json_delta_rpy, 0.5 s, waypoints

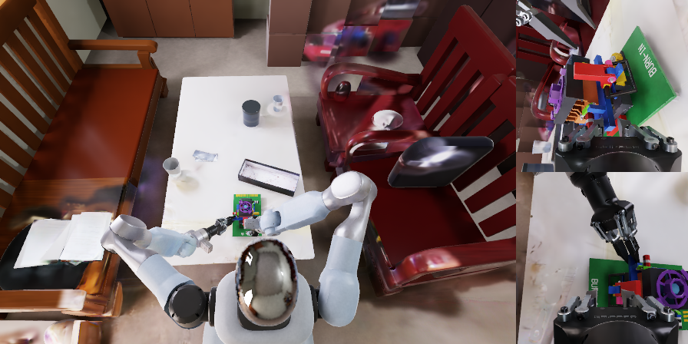R 382 48 126, 28 34 -90, 96 -1 29, 35. L 459 118 56, 59 -71 -38, -41 13 -90, 21. Camera -90 32 1383, 53 -3 -85, -3 -100 2

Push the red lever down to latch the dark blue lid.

{"right": {"position": {"x": 40.6, "y": 6.4, "z": -15.0}, "rotation": {"roll": 0.0, "pitch": -0.3, "yaw": -0.3}, "grip": 0.35}, "left": {"position": {"x": -3.9, "y": 2.6, "z": -6.7}, "rotation": {"roll": 0.8, "pitch": 0.8, "yaw": -0.2}, "grip": 0.19}}
